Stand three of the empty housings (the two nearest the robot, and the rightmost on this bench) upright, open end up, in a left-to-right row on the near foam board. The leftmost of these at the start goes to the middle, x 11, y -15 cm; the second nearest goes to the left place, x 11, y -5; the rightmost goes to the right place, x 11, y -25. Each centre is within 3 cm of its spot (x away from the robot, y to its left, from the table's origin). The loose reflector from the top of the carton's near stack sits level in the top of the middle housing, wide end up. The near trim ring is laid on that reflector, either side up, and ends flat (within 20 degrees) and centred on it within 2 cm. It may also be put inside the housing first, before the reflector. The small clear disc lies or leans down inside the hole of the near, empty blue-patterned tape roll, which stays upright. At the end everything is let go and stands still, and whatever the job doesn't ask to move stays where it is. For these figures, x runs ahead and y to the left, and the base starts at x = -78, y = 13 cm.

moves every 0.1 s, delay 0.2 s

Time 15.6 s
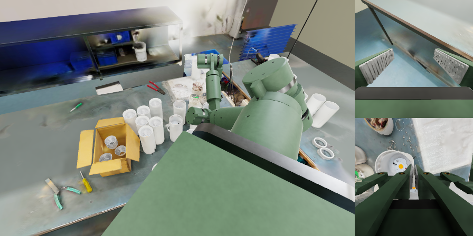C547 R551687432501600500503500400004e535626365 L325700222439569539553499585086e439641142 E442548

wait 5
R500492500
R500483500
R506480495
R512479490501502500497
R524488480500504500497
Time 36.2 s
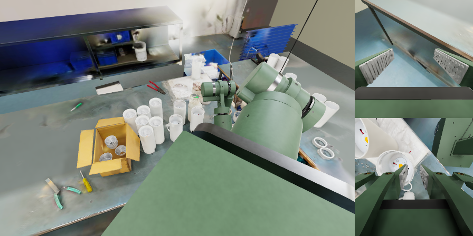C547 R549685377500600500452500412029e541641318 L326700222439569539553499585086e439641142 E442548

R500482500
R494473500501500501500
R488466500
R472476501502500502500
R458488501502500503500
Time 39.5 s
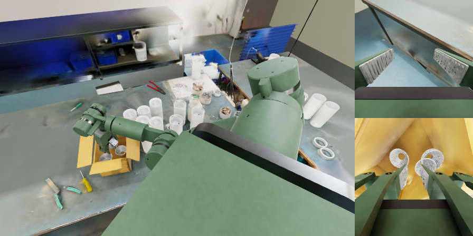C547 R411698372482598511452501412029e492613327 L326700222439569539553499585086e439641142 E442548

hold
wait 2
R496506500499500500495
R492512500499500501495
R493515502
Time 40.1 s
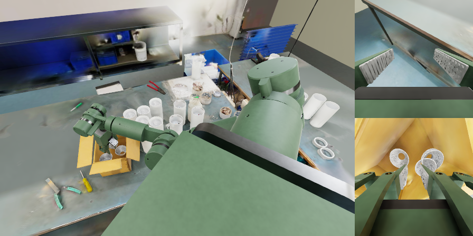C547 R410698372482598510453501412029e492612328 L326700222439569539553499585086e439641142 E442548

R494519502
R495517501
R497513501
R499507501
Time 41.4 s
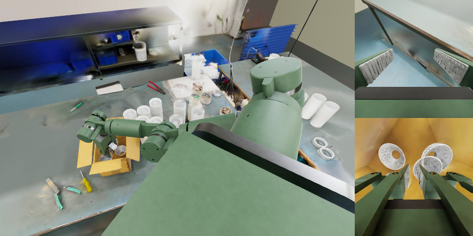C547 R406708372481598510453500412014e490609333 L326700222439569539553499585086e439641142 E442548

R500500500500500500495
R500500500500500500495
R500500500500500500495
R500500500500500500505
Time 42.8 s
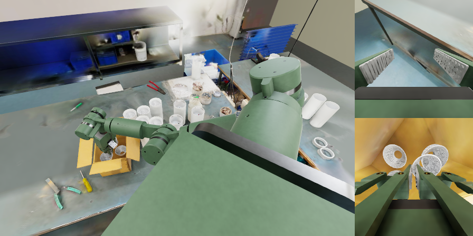C547 R408702372482598510452500412006e490610331 L326700222439569539553499585086e439641142 E442548

R500441499499498501500
R503443502499498502500
R508450502e498494509
R520464505499499501500e506505509
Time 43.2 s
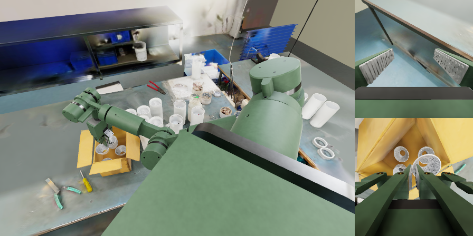C547 R410678371481598508454499411006e490609327 L326700222439569539553499585086e439641142 E442548

R533479509499499501500
R527491507
R519498504
R510499502
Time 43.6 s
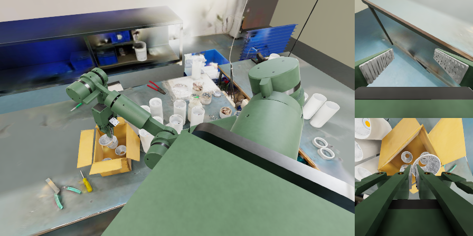C547 R420664373480598506455496411006e492611329 L326700222439569539553499585086e439641142 E442548

Re502501505
hold
hold
hold
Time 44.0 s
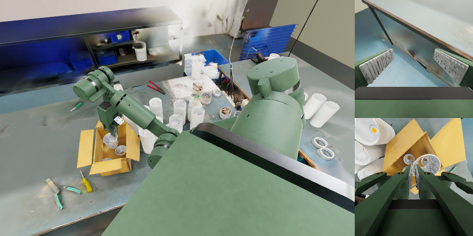C547 R424664374480598506455496411006e494614329 L326700222439569539553499585086e439641142 E442548

hold
R508501502499499500500
R516501504
R530501508499498500500
R541501511498497501500
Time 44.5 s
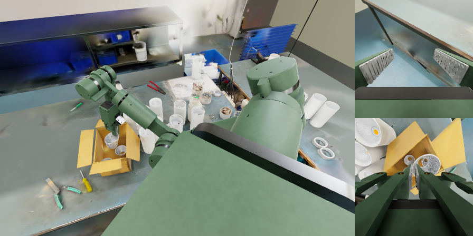C547 R426664375480598505456496410006e495615330 L326700222439569539553499585086e439641142 E442548

R549502515498497501500
R556502516498497501500
R557502516498497501500
R557502516498497501500
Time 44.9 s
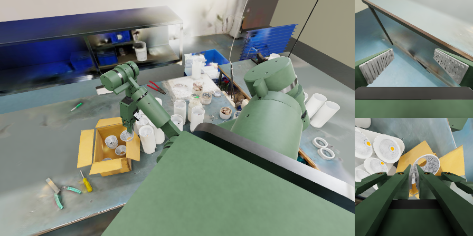C547 R446664380479598501460493408006e503622332 L326700222439569539553499585086e439641142 E442548

R557502517498497501500
R557502517498497501500
R557501517498497501500
R558501517498496500500
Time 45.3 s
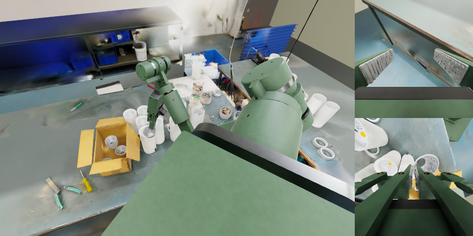C547 R471665386477597497466489407005e514628338 L326700222439569539553499585086e439641142 E442548

R557502517498496500500
R558502517498497501500
R558501516498497501500
R558501517498497501500
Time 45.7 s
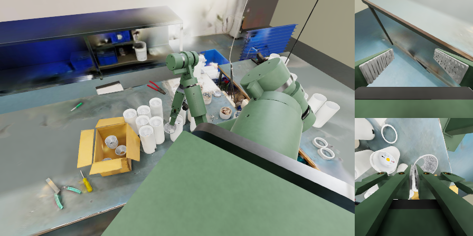C547 R497666393477597492472485405005e526631347 L326700222439569539553499585086e439641142 E442548

R558501515497496501500
R559501514497495501500
R560501512498497501500
R561502510499499500505
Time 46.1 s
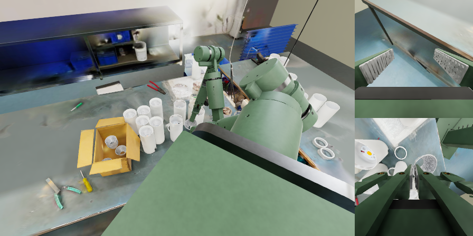C547 R522666399476596486479480404004e541632357 L326700222439569539553499585086e439641142 E442548

R560502507499498500500
R560502506498498501500
R553502504498498500500
R546501502498498500500
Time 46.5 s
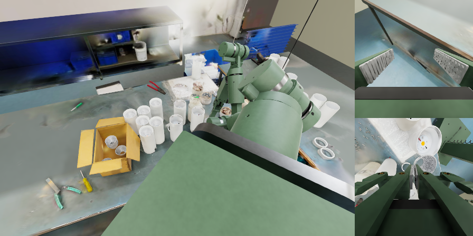C547 R545667402475595483483478404004e557631362 L326700222439569539553499585086e439641142 E442548

R532500501
R521500500
R510501500
R503500500e508499499
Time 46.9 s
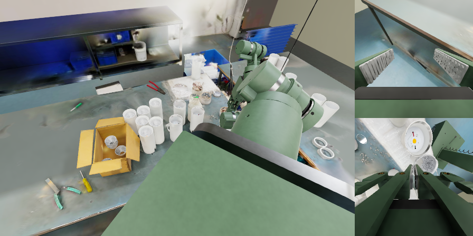C547 R566667403475595480485476404004e572628363 L326700222439569539553499585086e439641142 E442548

Re506499499
hold
hold
hold
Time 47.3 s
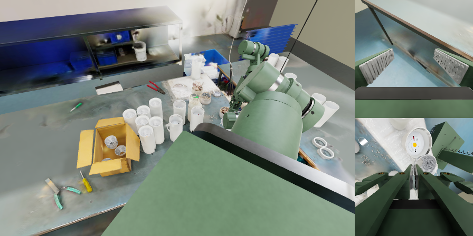C547 R568668403475595480485475404004e575627363 L326700222439569539553499585086e439641142 E442548

R510501499500499500500
R520502498
R524506497
R527509497
R516515498
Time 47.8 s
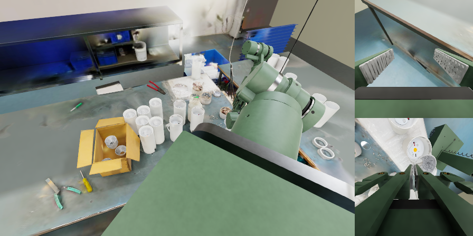C547 R573668403475595480486476404003e578627361 L326700222439569539553499585086e439641142 E442548

R504521499e511503487
R501518498e509503488
R502514498
R500507499
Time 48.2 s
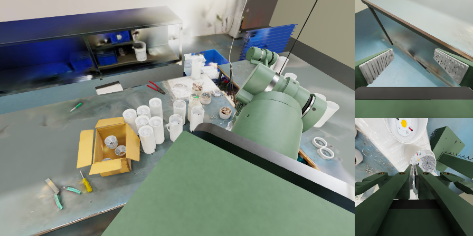C547 R579675402475595480486476404003e584627357 L326700222439569539553499585086e439641142 E442548

hold
hold
hold
R500500500500500500514
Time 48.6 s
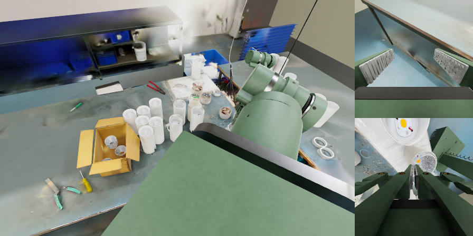C547 R579678402475595479486476404003e584628356 L326700222439569539553499585086e439641142 E442548

R500500500500500500511
R500500500500500500509
hold
hold
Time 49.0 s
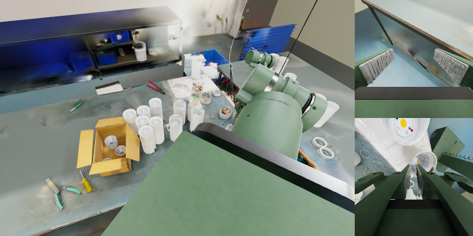C547 R579678402475595479486476404013e584628356 L326700222439569539553499585086e439641142 E442548

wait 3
R498491500501498499500
R497482501502497499500
R483481503504495497500
R470483503506492495500
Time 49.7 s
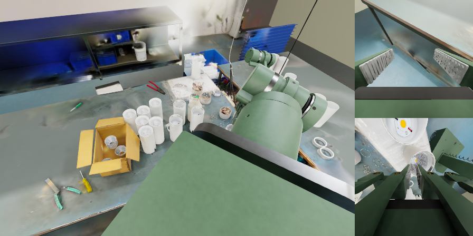C547 R578675402476595480488476404013e583628356 L326700222439569539553499585086e439641142 E442548

R455491504506491496500
R443498506506491495500
R438500505507490495500
R436500505507489495500e470504501
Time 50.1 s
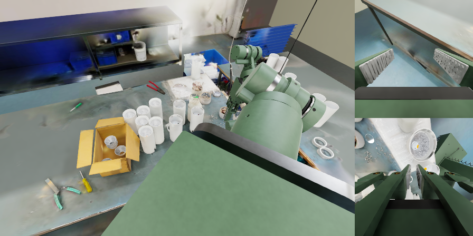C547 R563670404485598485498485401013e575630358 L326700222439569539553499585086e439641142 E442548

R437500505506490495500e469501504
R438500504507490495500
R448509504506491496500
R458518503505492496500
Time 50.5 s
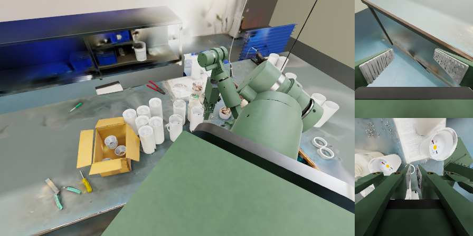C547 R535670406495600494512495401013e561631359 L326700222439569539553499585086e439641142 E442548

R475535501502496497500
R490549499
R499558497
R501563498
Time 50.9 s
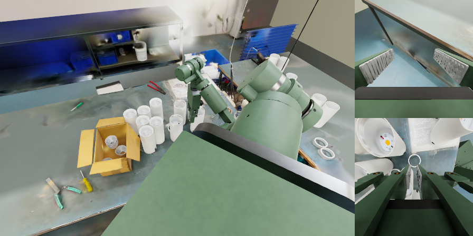C547 R520681408500600500521500402013e555633356 L326700222439569539553499585086e439641142 E442548

R503557497
R502550497
R501535498e499504488
R502522498e497503492
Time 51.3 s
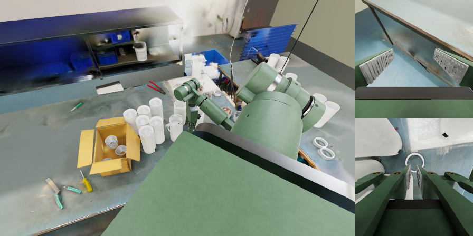C547 R519707408500600500521500402013e559636348 L326700222439569539553499585086e439641142 E442548

R500511499
R500502499
hold
hold
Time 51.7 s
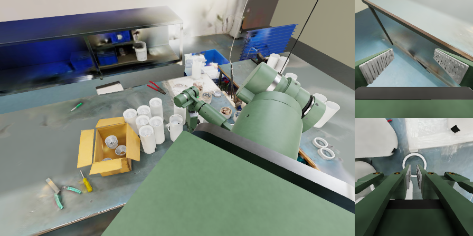C547 R520715408500600500521500402013e559637345 L326700222439569539553499585086e439641142 E442548

R500509499500500500513
R500517499501500500513
R501519498500500500510
R501519498
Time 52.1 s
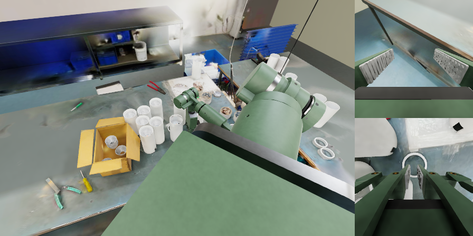C547 R519717408500600500521500402016e559637345 L326700222439569539553499585086e439641142 E442548

R500514499
R500510499
R500505499
hold
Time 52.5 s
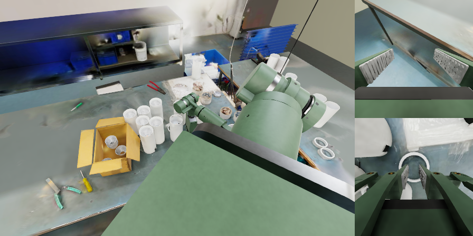C547 R520725407500600500521500402024e559638344 L326700222439569539553499585086e439641142 E442548

hold
hold
R500500500500500500532
R500500500500500500532
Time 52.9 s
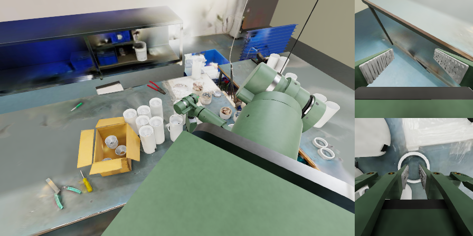C547 R519725407500600500521500402024e559638344 L326700222439569539553499585086e439641142 E442548

R500500500500500500523
R500500500500500500516
R500500500500500500516
R500500500500500500516
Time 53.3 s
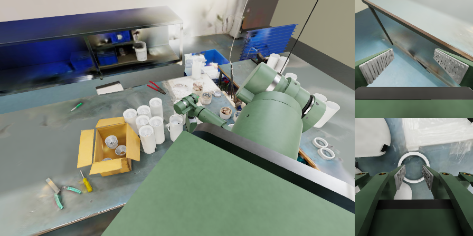C547 R519725407500600500521500402040e559638344 L326700222439569539553499585086e439641142 E442548

R500500500500500500516
R500500500500500500516
R500500500500500500516
R500500500500500500516
R500492500500500500516
R500483500500500500516
R500469501500500500516
R500457501501500500516
R498447502501500501516
R499442502500500501516
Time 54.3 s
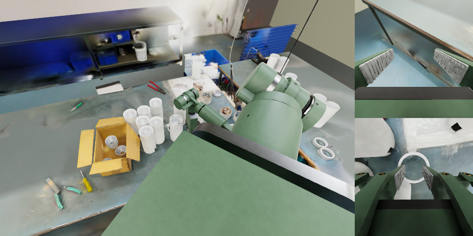C547 R520715407501600500521499402040e559637345 L326700222439569539553499585086e439641142 E442548

R499441503501500501516
R498440502501500500516
R499444502501500500516
R501448502501500501516
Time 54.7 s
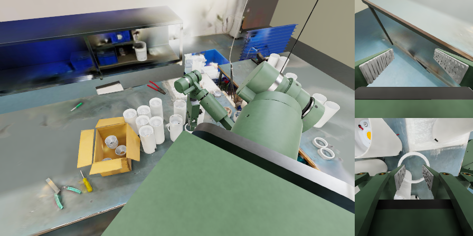C547 R520690406500600500521499402040e556635351 L326700222439569539553499585086e439641142 E442548

R513464499500503501516e490495510
R524478496500505501516e501500501
R538492490501507500516
R551502488501509500516
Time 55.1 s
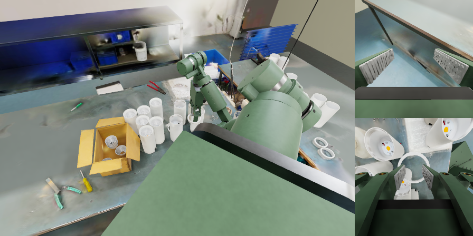C547 R525671406500600500518500402040e552633357 L326700222439569539553499585086e439641142 E442548

R556505486500509500515
R558505485500509500515
R552504486499509500515
R545503488499508499515
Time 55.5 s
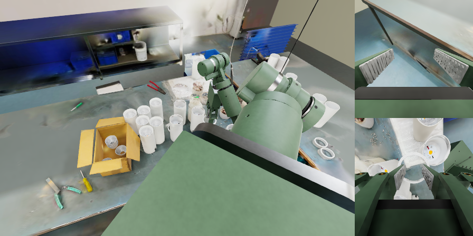C547 R547671400500600501505501400040e564635350 L326700222439569539553499585086e439641142 E442548

R531503492500505500515
R520502495500503500515
R510501497500502500515
R502500499500500500515
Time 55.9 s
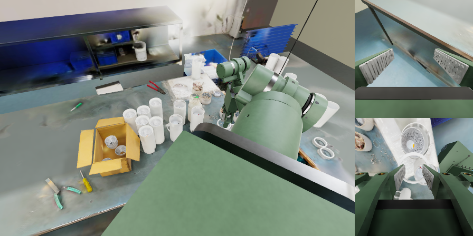C547 R563672395500600500495500400041e573636344 L326700222439569539553499585086e439641142 E442548

R500500500500500500515
R500500500500500500515
R500500500500500500515
R509502500500500500515
R519503499500500500515
R527505498500500500515
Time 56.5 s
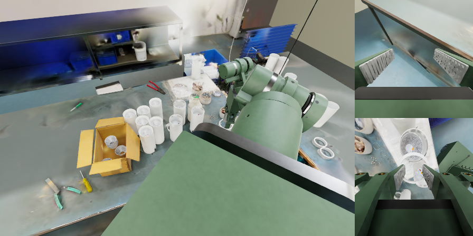C547 R565672395500600500495500400041e575636342 L326700222439569539553499585086e439641142 E442548

R531507498500500499515
R519512498500501499515
R506516499500501500515
R502513499500500500515
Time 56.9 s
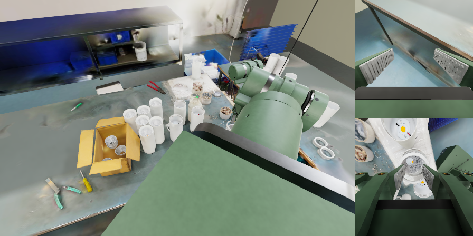C547 R576675394500600500495500400041e582635338 L326700222439569539553499585086e439641142 E442548

R501509499500500500515
R500508500500500500515
R500508500500500500515
R501505498499500500515
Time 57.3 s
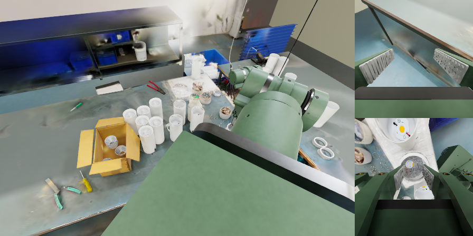C547 R577680395500600501494501400041e582636334 L326700222439569539553499585086e439641142 E442548

R501504498499500500515
R500501500500500500515
R500500500500500500515
R500500500500500500515
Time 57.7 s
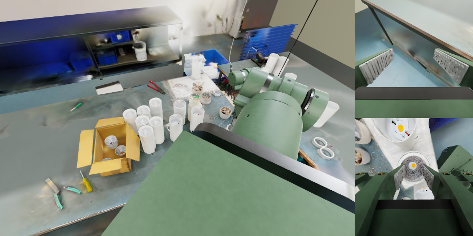C547 R577682394500600500494500400041e583636333 L326700222439569539553499585086e439641142 E442548

R500500500500500500483
R500500500500500500483
R500500500500500500486
hold
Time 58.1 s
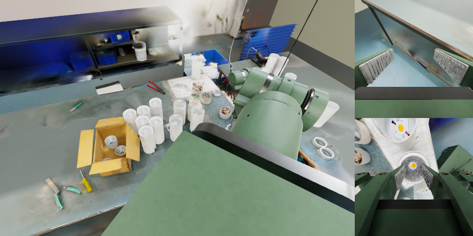C547 R577682394500600500494500400031e583636333 L326700222439569539553499585086e439641142 E442548

hold
hold
hold
hold
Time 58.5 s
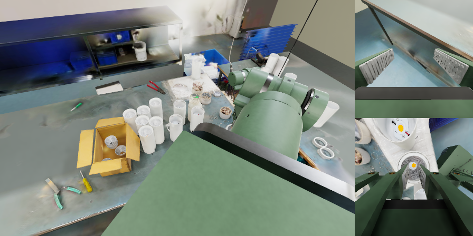C547 R577682394500600500494500400023e583636333 L326700222439569539553499585086e439641142 E442548

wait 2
R500493501500505500500
R500485502500510500500
R501479511500515500500
R503476519500520500500
R503484521501523500500
R502493520501525500500
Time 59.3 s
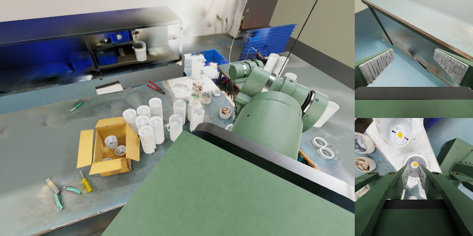C547 R578675397501600499475499403023e579636341 L326700222439569539553499585086e439641142 E442548

R504498532500530501500
R507499546500533501500
R508499548501534500500
R508500547501534500500
